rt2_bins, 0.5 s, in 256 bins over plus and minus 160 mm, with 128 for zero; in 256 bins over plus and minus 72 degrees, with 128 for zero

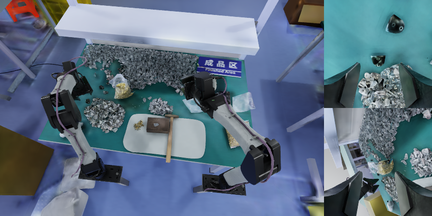R 420 -64 239, 81 28 -51, -43 -32 -85, 55. L 418 508 41, 28 24 -93, 62 -79 -2, 66. Camera -86 0 929, 46 3 -89, 9 -100 1

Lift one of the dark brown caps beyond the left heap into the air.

0 128 128 128 128 128 128 95 128 128 127 127 128 128 61
